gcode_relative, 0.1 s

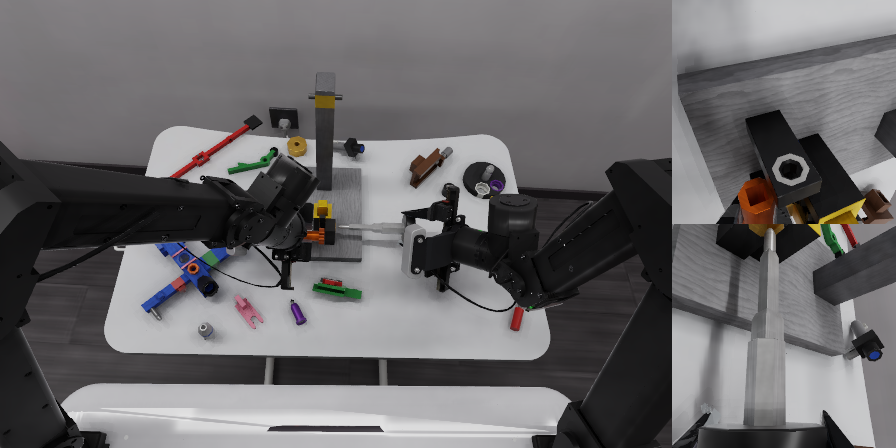R 347 -138 58, 51 70 -50, 70 -1 71, 50. L 327 32 65, 37 -27 -89, 92 -2 38, 17. Camera 0 -1 700, 48 -2 -88, 1 -100 3

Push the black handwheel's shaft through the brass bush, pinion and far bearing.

T1 G91 G1 X0.0 Y0.0 Z0.0 A0.0 B0.0 C0.0 S8.6
T2 G91 G1 X0.9 Y0.0 Z-0.3 A0.0 B0.0 C0.0 S0.0
